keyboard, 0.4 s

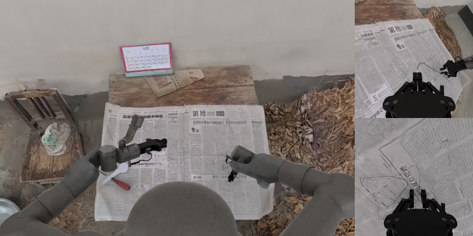R 235 1278 342, 0 100 0, -53 0 -85, 15. L -65 1119 440, 75 48 45, 66 -54 -52, 1. Camera 1293, -1 90 44, 100 1 0

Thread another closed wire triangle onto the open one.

R> f1 w1 x1 L> x1
